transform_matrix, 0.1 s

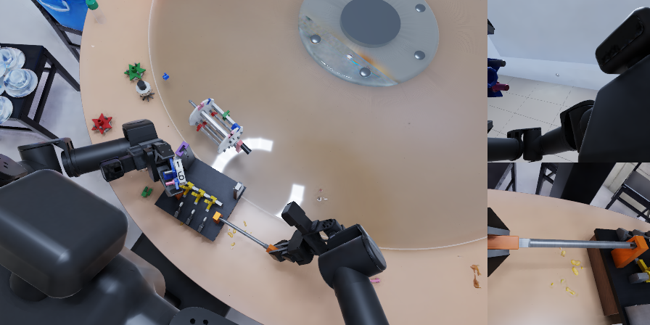R 225 -293 113, -45 47 -76, 86 1 -51, 14. L 229 -1 381, -16 -73 67, -58 -47 -66, 83. Camera 162 -221 1010, 26 16 -95, 52 -85 0
right matrix: 0.232 0.862 -0.450 0.225 0.882 0.008 0.471 -0.293 0.410 -0.506 -0.759 0.113; gripper: 0.014
left matrix: -0.797 -0.581 -0.164 0.229 0.496 -0.475 -0.727 -0.001 0.345 -0.661 0.666 0.381; gripper: 0.083

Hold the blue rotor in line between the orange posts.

right matrix: 0.232 0.863 -0.449 0.225 0.882 0.008 0.471 -0.293 0.410 -0.506 -0.759 0.113; gripper: 0.000
left matrix: -0.802 -0.543 -0.250 0.219 0.520 -0.429 -0.738 -0.009 0.294 -0.722 0.626 0.384; gripper: 0.042
